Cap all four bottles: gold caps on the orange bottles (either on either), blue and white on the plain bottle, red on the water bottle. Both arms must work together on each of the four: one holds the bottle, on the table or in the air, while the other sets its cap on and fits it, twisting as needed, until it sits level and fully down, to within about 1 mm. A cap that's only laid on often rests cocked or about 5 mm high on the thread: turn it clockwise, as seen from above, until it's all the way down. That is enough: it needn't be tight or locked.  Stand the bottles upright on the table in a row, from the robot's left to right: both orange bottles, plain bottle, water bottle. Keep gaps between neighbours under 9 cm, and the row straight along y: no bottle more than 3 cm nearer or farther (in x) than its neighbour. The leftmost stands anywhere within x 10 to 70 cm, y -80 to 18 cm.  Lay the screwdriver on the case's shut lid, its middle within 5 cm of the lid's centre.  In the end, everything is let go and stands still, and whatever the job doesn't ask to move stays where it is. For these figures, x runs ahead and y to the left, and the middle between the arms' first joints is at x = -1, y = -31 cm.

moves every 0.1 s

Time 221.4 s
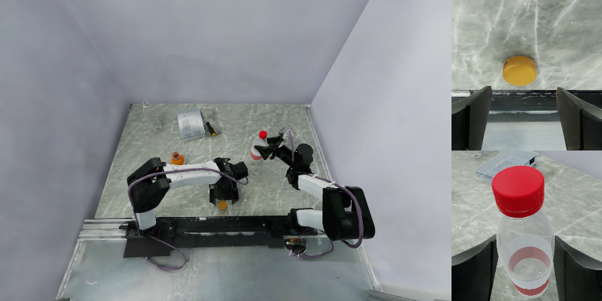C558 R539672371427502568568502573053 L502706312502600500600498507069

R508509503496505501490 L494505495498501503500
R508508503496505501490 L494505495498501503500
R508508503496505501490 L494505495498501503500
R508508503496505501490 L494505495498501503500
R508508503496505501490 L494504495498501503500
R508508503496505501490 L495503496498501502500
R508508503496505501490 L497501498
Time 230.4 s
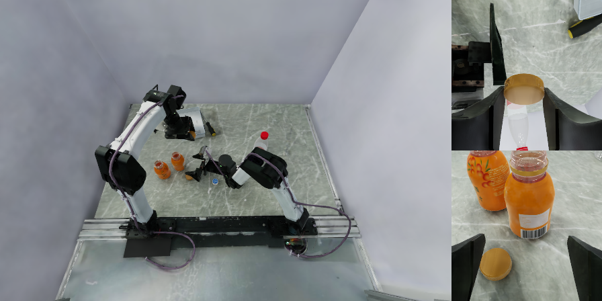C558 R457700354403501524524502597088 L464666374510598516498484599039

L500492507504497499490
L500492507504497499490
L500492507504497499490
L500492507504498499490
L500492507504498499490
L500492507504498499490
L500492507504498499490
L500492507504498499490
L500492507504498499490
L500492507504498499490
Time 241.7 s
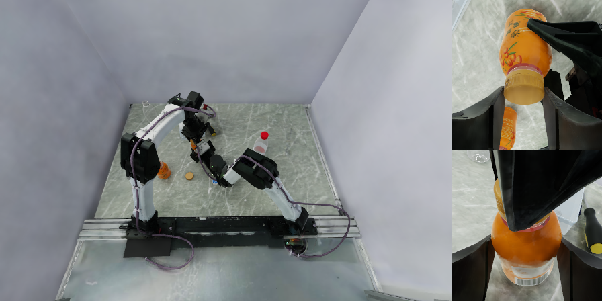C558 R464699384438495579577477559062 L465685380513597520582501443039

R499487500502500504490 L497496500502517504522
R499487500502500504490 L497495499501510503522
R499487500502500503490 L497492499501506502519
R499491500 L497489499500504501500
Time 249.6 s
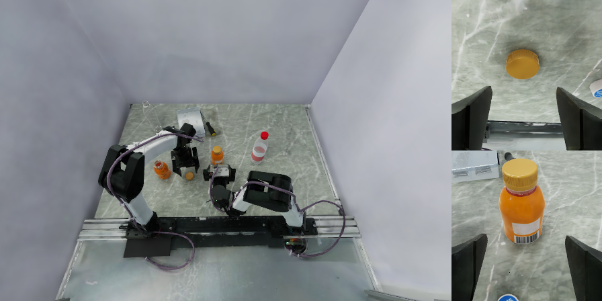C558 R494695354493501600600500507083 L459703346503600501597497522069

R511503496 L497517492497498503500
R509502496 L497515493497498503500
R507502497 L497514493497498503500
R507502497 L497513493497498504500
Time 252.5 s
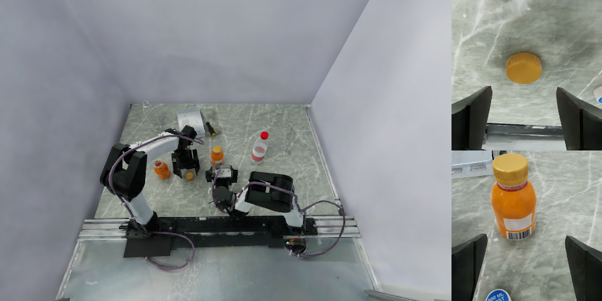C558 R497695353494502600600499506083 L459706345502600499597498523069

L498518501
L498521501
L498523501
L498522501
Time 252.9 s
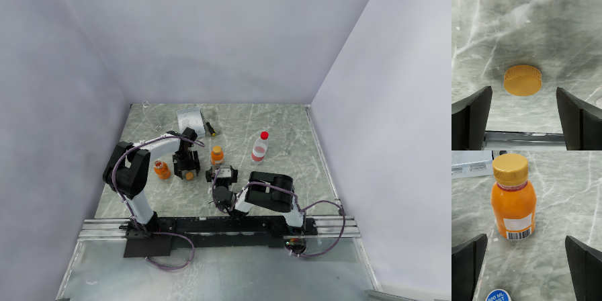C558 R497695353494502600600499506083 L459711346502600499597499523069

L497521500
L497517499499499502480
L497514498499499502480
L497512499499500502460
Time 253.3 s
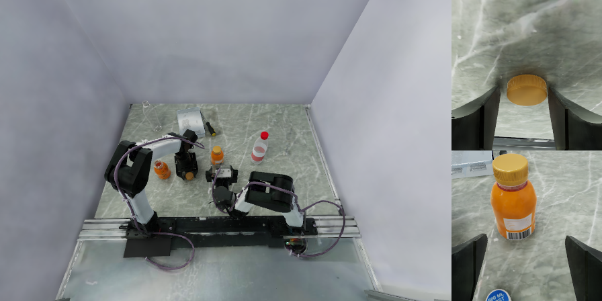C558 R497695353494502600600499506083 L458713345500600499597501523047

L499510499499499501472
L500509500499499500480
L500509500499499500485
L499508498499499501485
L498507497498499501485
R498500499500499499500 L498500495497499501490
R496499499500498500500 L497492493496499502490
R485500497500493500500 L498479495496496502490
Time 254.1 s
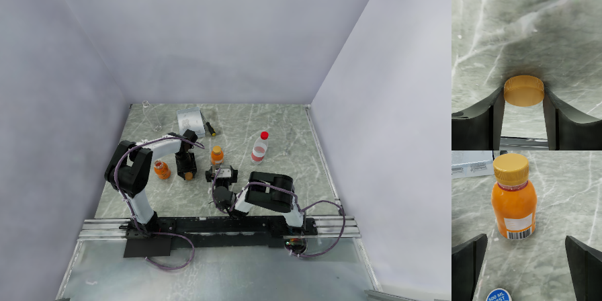C558 R497695352493502600600499507083 L458713345499600498597501523039

R475500494500487500500 L499466498498493501490
R461502491500480500506 L499460503499485501490
R450503489500475500505 L497458503500479500490
R443504488501472499500 L494459502499474501490
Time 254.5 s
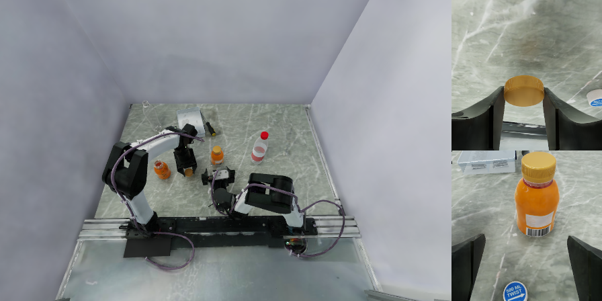C558 R489695350479502598598501520088 L459704347499600498594501534039

R439506487501471499500 L491462501499470501490
R438509486501470498500 L491463501498469501490
R439512484501470497500 L491464500498468501490
R439512483501469497500 L492463501498468501490
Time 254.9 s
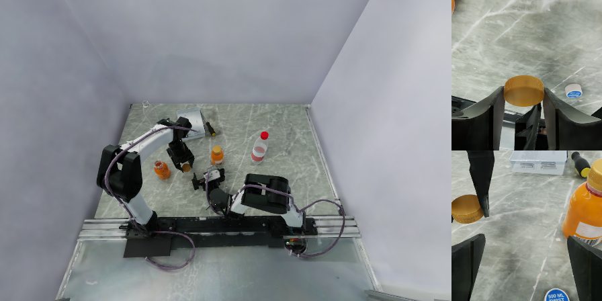C558 R474695346456501590590502544088 L456695349500600497582502558039

R439512483501469497500 L492463500499467501490
R440513482501469497500 L491463500499467501490
R442514483501470496500 L491463499498467501490
R446516484501471495500 L491463500498467501490
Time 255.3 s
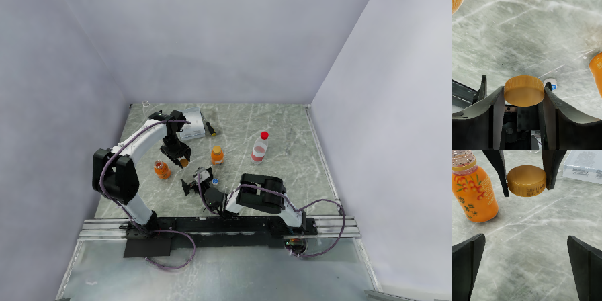C558 R458695340434499575575504566088 L455686351500600497561502579039

R449517485501472495500 L491464500498467501490
R455518489501476495500 L491465499498467501490
R459518493501479495500 L491464498498467501490
R465518498501484495500 L490463498498467501490
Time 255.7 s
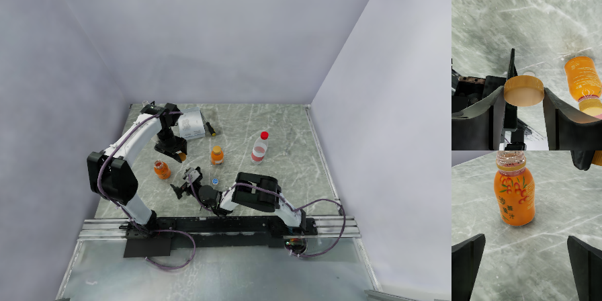C558 R446696336420499560560503580088 L453677353501600497536502593039

R471517501501488495500 L490465497498468501490
R480516503501491496500 L491473495498475501490
R485516505501494496500 L492477494498479501490
R488515507501496496500 L493480495498482501490
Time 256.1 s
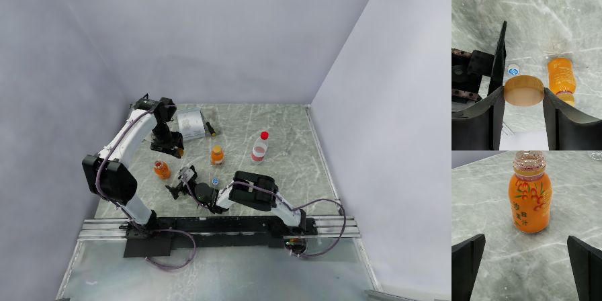C558 R441697336416500554554503584088 L452670354501600497514503599039

R488514508501497496500 L494480497499483500490
R489513508502498497500 L494482497499485500490
R491513508502498497500 L494486496498487500490
R492514508501499497500 L494487496499489500490
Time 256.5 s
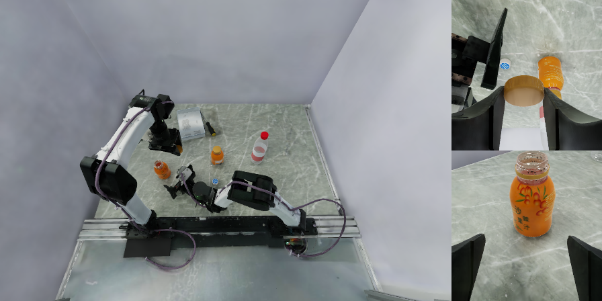C558 R439697336416500554553503584088 L451666355501600498502502600039

R492513508501499497500 L495487498499490500490
R492511509501499497500 L495487499500491500490
R493511508501499497500 L496488499500493500490
R494513508501499497500 L496492497499494501490
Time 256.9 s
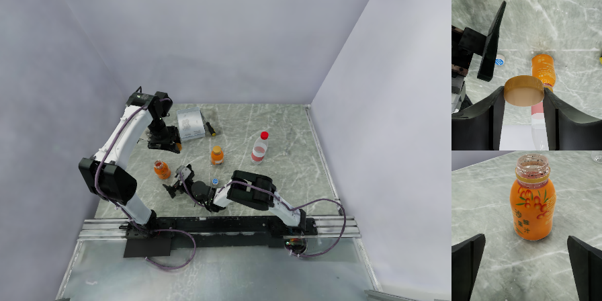C558 R438697337416499554554503584088 L451663356502600499496501600039

R495514507501498497500 L496495496498496501490
R496513507501498497500 L496497496498497501490
R496513506501499497500 L496497496
R496512506501499497500 L496497497
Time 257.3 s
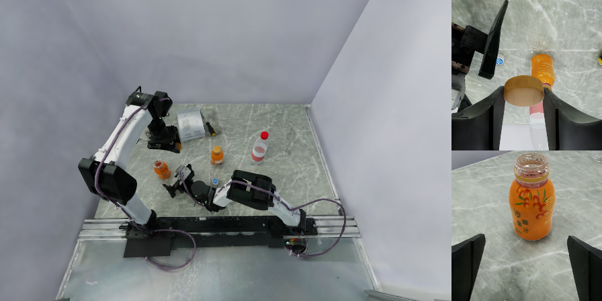C558 R437697337416500553553503584088 L451663356502600499495501600039

R496512505501499497500 L496497497
R496512505501498498500 L496497497
R496512505501499498500 L496498497
R496511505501499498500 L496498497
R496511505 L497498497
R496511505501499498500 L497498496
R495511505501498498500 L497499496
R496511505501498498500 L497499496
R497510505 L497499496
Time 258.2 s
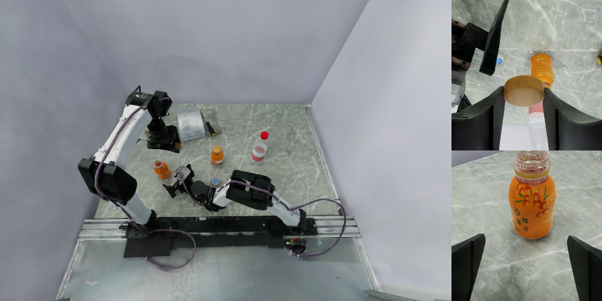C558 R437698338415501553553502585088 L451662356502600499494501600039

R497507504 L497499496
R497506504 L497499496
R497506504 L497499496
R497506503 L497499496
R497506504 L497499496
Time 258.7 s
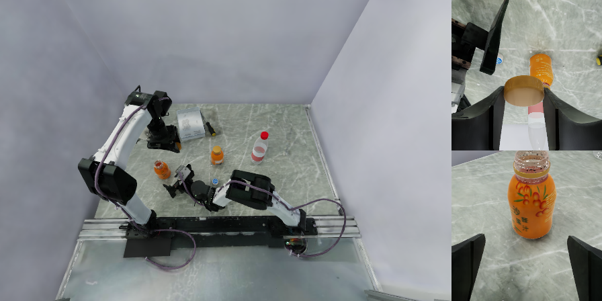C558 R437699338415501553553502585088 L451662356502600499493501600039

R497506504 L497499496
R497506504 L498500495
R497506504 L498500495
R497506504 L498501494
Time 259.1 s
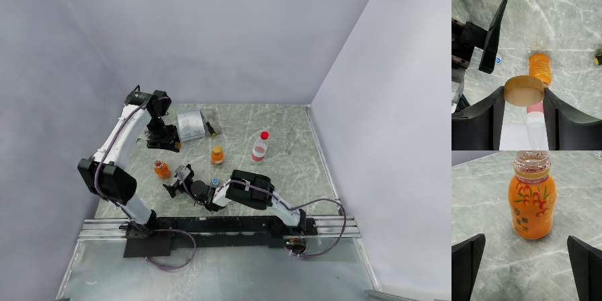C558 R437699338415501553553502585088 L450662356502600500493500600039

R498505503 L498501494
R499503502 L498501494
L498501494
L498501494
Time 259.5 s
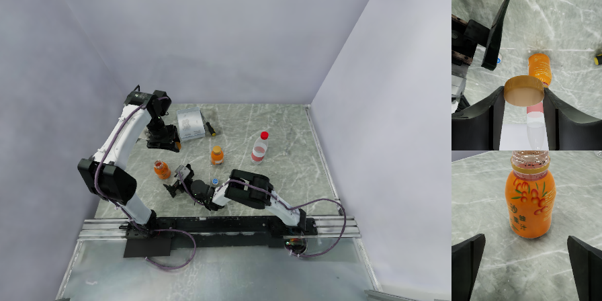C558 R437700339415501552552501585088 L450662356502600500493500600039

L498501494
R496501503501500499500 L499503496
R492503506500500498500 L499505498
R483505514 L499506498
R477508520500500497500 L499508499
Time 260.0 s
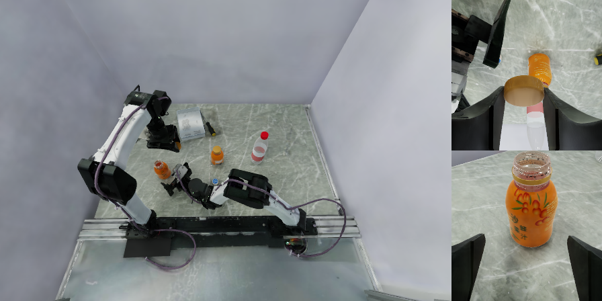C558 R433699341415500552552501585088 L450662356502600500493500600039

R473509522 L500509499
R473510521500500497500 L500509500
R479509514499500497500 L500510500
R484507509 L500510500
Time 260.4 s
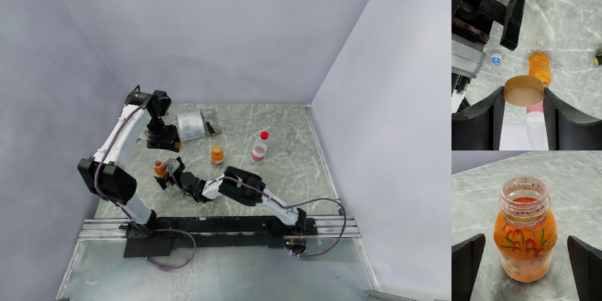C558 R424700348415499553553500585088 L450662356502600500493500600039

R492507504499499498472 L500511501
R496505502499499498472 L500511501
R499505501499500499465 L500511502
R501505501499500499484 L500511502
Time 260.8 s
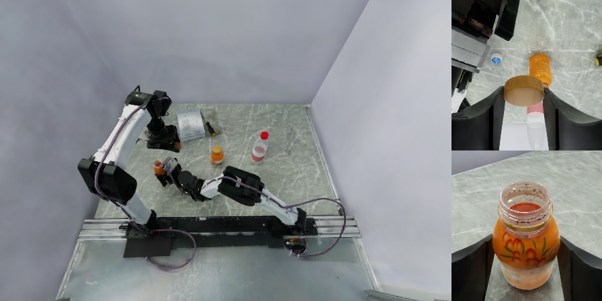C558 R423700348415500552552500585062 L450662356502600500493501600039

R501505500499500499485 L500511502
R501506500499500498485 L500511502
R503502500499501498485 L500511503
R504497501499502498490 L501511503
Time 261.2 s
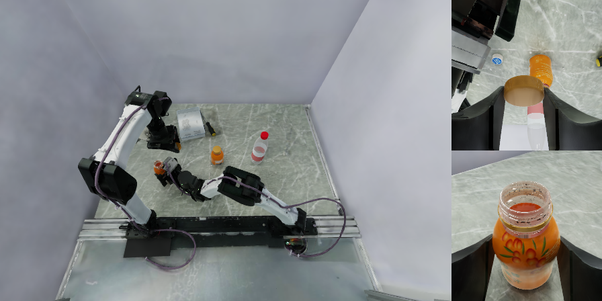C558 R423700348415500552552500585062 L450663356502600499493501600039

R513489504499508499490 L501511504
R522482507499513499490 L501511504
R535480510499521499490 L501511504
R546478512499527499490 L501511504
R551476515500531501490 L501511505
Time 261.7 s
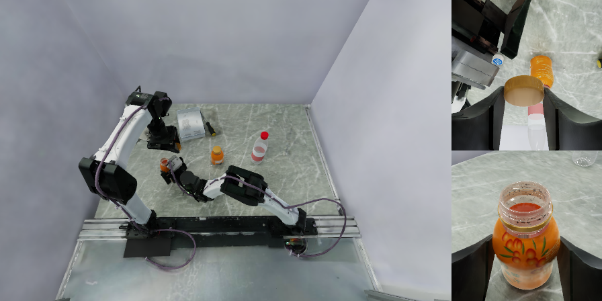C558 R431700353425503566566499575062 L450663356502600498493502600039

R549474511500531502490 L501510505
R537474507501524503490 L501510506
R534473506501522504490 L501512508501500500490
R531474505501519504490 L502513509
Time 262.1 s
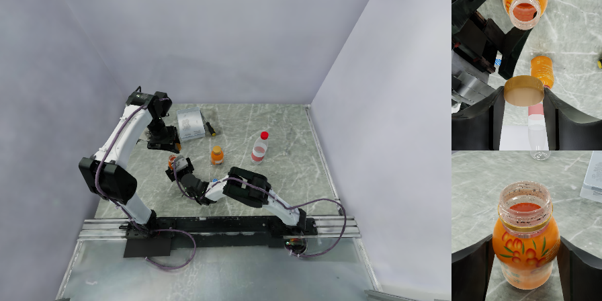C558 R441698356441503580580497559062 L450664355502600497493503600039

R531475504501518504490 L502513510
R524476500501514504490 L503511512503500500490
R517479498501510504490 L503514513504500499490
R513482496501507504490 L503518512504500499490
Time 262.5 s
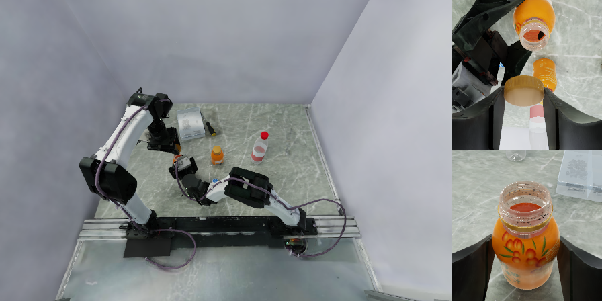C558 R446696358450503587587497550062 L450666354501600495493505600039

R511485495501505504490 L503519514504500499490
R510486495501505504490 L504516517506500499490
R508485494501504504490 L504511519508500498490
R507486494501503504490 L504512517507500499490
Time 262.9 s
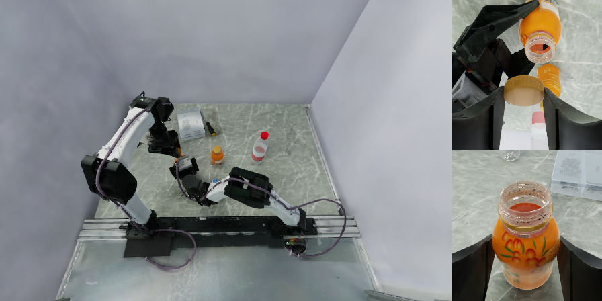C558 R447696359453503588588497547062 L450669353500600492493508599039

R506488494501502503490 L504512515507500499490
R505488494501502503490 L504510515507500499490
R505489494500502503490 L504508516507500499490
R505489494500502503490 L504505517508500498490
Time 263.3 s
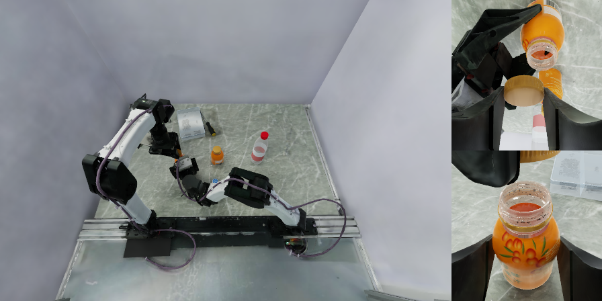C558 R448696359453502588588497547062 L450671353500600491492509599039

R505489494500501503490 L504504517508500498490
R505489494500501503490 L504504517508500498490
R505489494500501503490 L504504516508500498490
R505489494500501503490 L504504516508500498490
R504489494500501503490 L504504516508500498490
R503488495501501503490 L504503516508500498490
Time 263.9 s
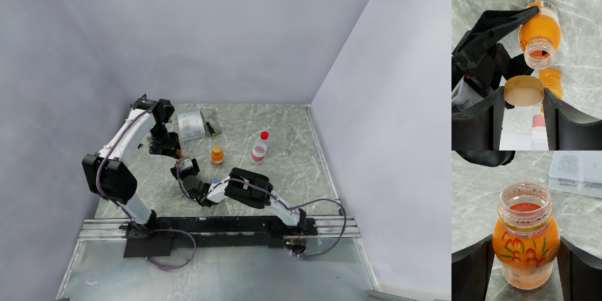C558 R449697358454503589588496546062 L450671353500600491492509599039

R501485496501501504490 L504503516508500498490
R501486498501501504490 L504502515508500499490
R501487499501501504490 L504501515508500499490
R501488499501501504490 L503501514507500499490
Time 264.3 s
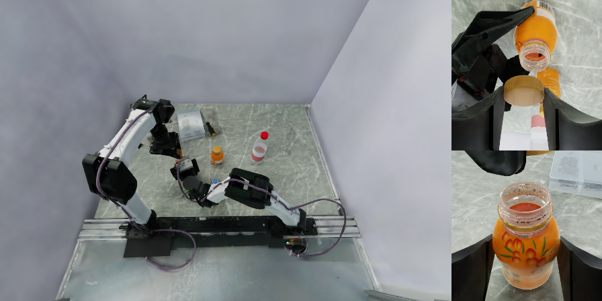C558 R448696358454503589589497546062 L450672354500600492492508599039

R501488499500501503490 L503501513507501499490
R501489499500501503490 L503501513507501499490
R501489499 L503501513507501499490
R501490499 L503501513507501499490
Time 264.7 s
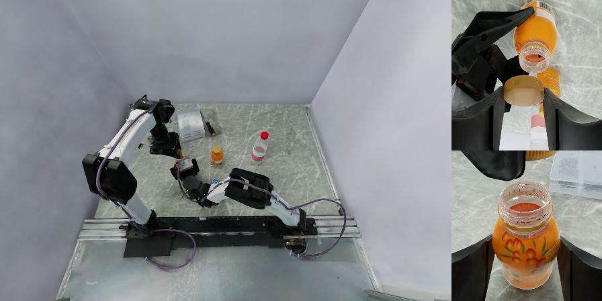C558 R448696358454502589589497546062 L450672354500600492492508599039

R501490498 L503501513507501499490
R501490499 L503501513507501499490
R501490499 L503500512506501499490
R501490499 L503499510505501499490
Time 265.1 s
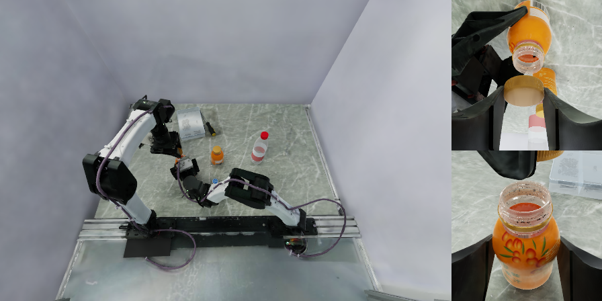C558 R448696358454502589589498546062 L450672356501600495492505600039

R501491498 L502499507504500499490
R501490499 L502499504
R501491498 L501499503
R501494498 L501498502
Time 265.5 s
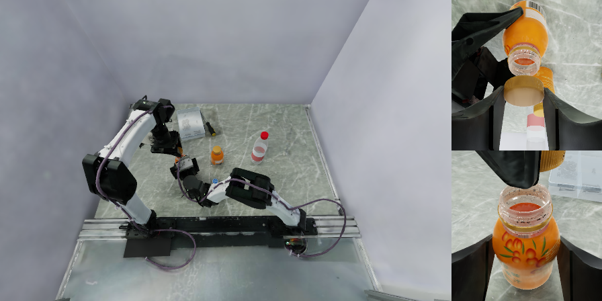C558 R448694358454501589589498546062 L450672356501600496492504600039

R501497498 L501498503
R501497498 L501499502
R501497498 L501499502
R501497498 L501504502501501499490
R501497498 L501509501500501498490
R501497498 L501513501499500498490
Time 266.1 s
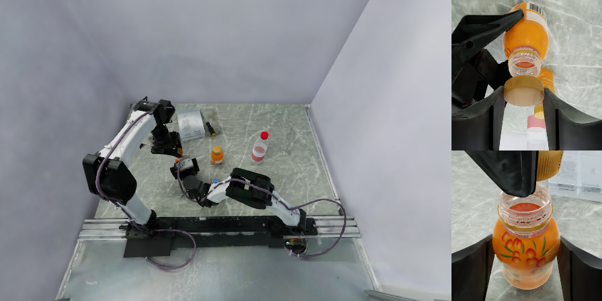C558 R449694358454501589589498546062 L450674356501600496492505600039

R501497499 L501515501499500497490
R500497499 L502514503500501497490
L503515503500501497490
L504514504501501497490
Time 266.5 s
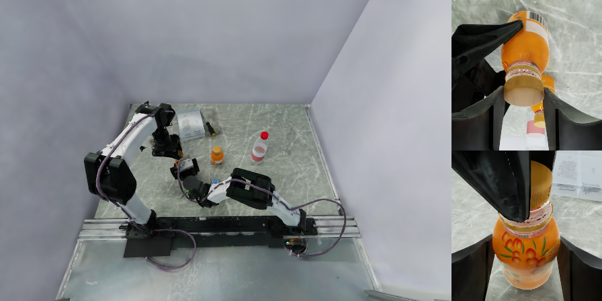C558 R449694357454502589589499546062 L450679356502600494491506599039

L503516503501502497490
R500497502 L502517502
R499494502 L500518504
R499495502 L500511505
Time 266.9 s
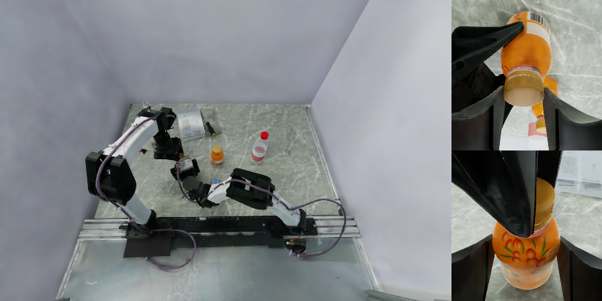C558 R449696357454504589589497546062 L451683355504600494492506599039

R499493503502501503490 L499508505
R498491503502501504490 L499507505501518500490
R498491503502501504490 L499506504501535499490
R498491503502501504490 L499506504502549499490
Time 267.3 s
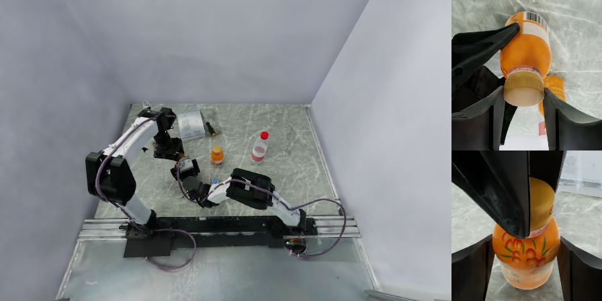C558 R449696357454504589589497546062 L451683355504600496507504600039

R498492503502501504490 L499506505501558499490
R498491502502500504490 L498506504501562499490
R498491502502500504490 L498506504501564499490
R498492502502500504490 L498506504502565499490
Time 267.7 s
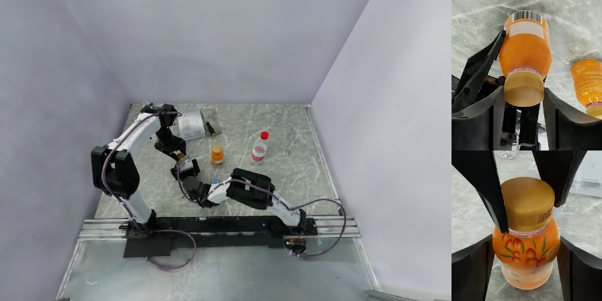C558 R449696357454504589589497546062 L451683356505600495557501582039

R498492502502500503490 L496506504503566500490
R498492502502500503490 L496506504503567500490
R498492502502500503490 L496507504503567500490
R498493502501500503490 L495507504502567501490
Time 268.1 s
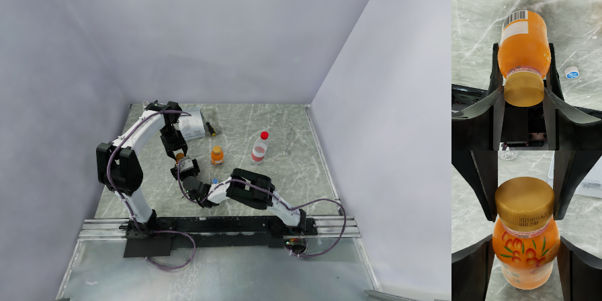C558 R449695357454503589589498546062 L451683356505600497592497538039

R498493502 L495507504502567501490
R498493503 L495507504501568501490
R498493503 L495507504501568501490
R498493503 L500500500500500500490
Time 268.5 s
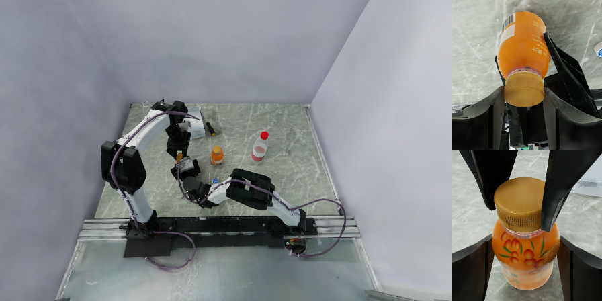C558 R450695357456503590590498544062 L453683356506600498599494491039

R496493502502499502490 L500500500500500500490
R495492501502498503490 L499500499499494501490
R495493502502498502490
R496493502502499502490
R496493502502499502490
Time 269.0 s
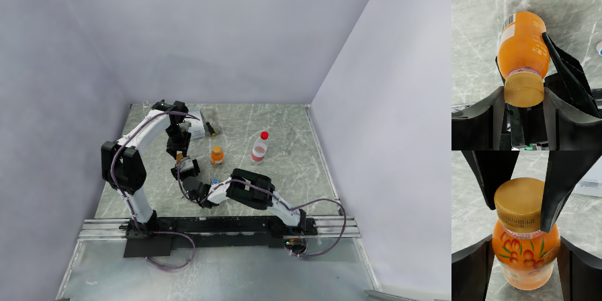C558 R450695357456503590590498545061 L452683356505600497599495491039

R496493502502499502490 L501500500500499500514
R496493502502499502490 L501500500500499500509
R496493502502499502490 L500500500499499500520
R496494502 L501499500499499499511
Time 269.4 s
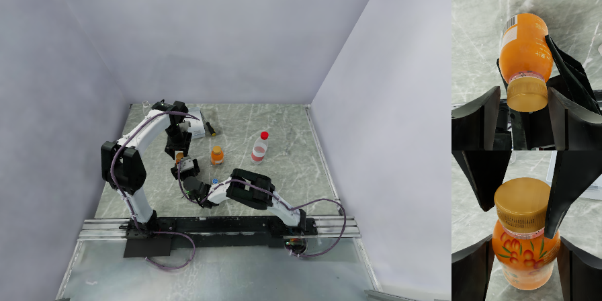C558 R449694357456501590590500544061 L452683356504600498600496492055

R497498501 L500493497498500499509
R498501501 L500486495496500499500
R501503502499501498490 L500472498498500499500
R504504504499503498490 L502460504
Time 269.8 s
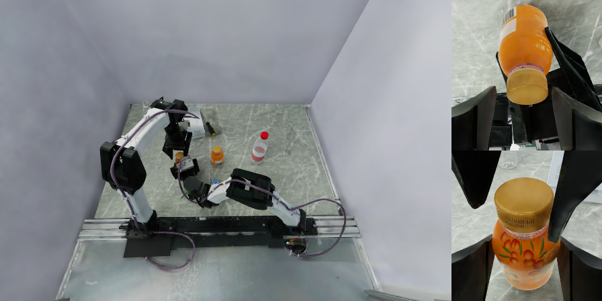C558 R449692357455499589589500545061 L451678355503600497600496492059

R513504512499509498490 L499464516508502497510
R522504519499515498490 L495474524513503495510
R531503527499521498490 L485494528517504495522
R538504533499526498490 L479501532523505494515
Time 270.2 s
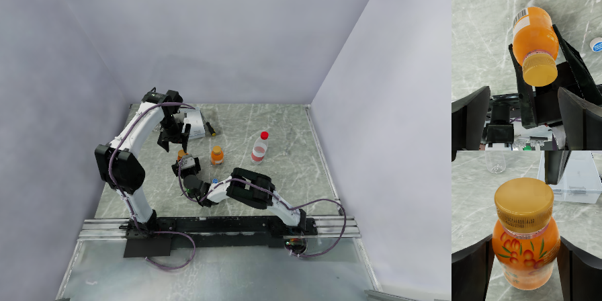C558 R453691361464498593593502536061 L449672359506600506600495493078

R540507535499527498490 L474506536530507493516
R539511533499526498490 L473507540534508493506
R531521524498521496490 L474507546537509493500
R524532517498515495490 L476506552538510493500
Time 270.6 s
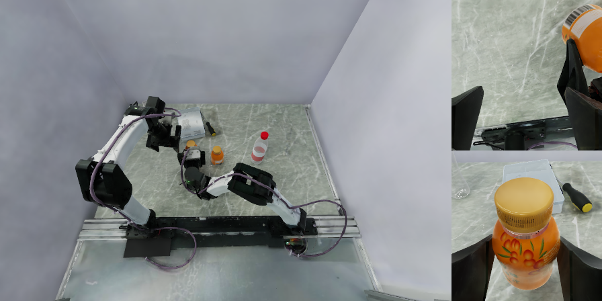C558 R461686370485496599599507515061 L437677363509596528599493491088

R516544509497510493490 L477505555539511493500
R512551504497506492490 L478502556540511494500
R509547502497504491504 L477499557541511494500
R508540502497503492500 L478495557542512495500
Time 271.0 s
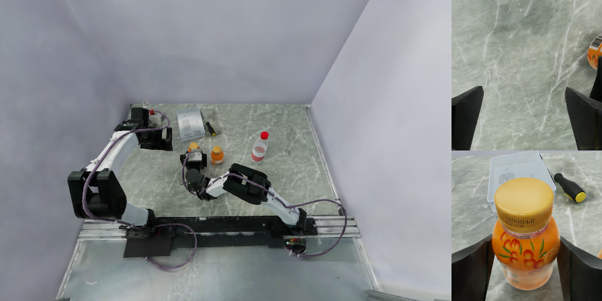C558 R463694371489496599599506511062 L427684371514585551599491487088

R507530502497503493515 L477491558543512495500
R506526502497503493515 L476488558543512496500
R506525502497503493521 L475483557544512496500
R506525502497503493510 L474479556545513497500
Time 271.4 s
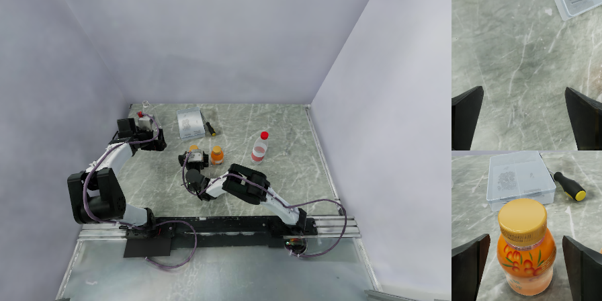C558 R463694372490496599599506510080 L417688380520566572598490483088

R507524497497503493507 L473477553544513498500
R507522491497503493500 L472477549542513498500
R507519478497503493500 L474472543540512498500
R508516468497503492500 L475466538539512499500
